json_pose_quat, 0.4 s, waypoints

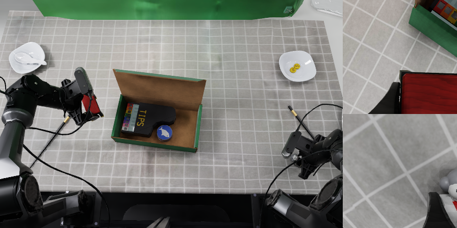R 148 -400 17, 0 0 -100, 86 -51 0, 30. L 289 268 124, 19 -37 -91, -90 -44 -1, 76. Camera 2 2 856, 34 2 -94, 2 -100 -2
{"right": {"position": [0.148, -0.400, 0.017], "rotation": [0.000, -0.869, -0.495, 0.001], "gripper": 0.030}, "left": {"position": [0.289, 0.268, 0.124], "rotation": [0.107, 0.829, -0.518, 0.182], "gripper": 0.076}}

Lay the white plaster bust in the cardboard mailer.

{"right": {"position": [0.166, -0.374, 0.042], "rotation": [0.013, -0.862, -0.506, -0.001], "gripper": 0.019}, "left": {"rotation": [0.108, 0.829, -0.517, 0.181], "gripper": 0.064}}
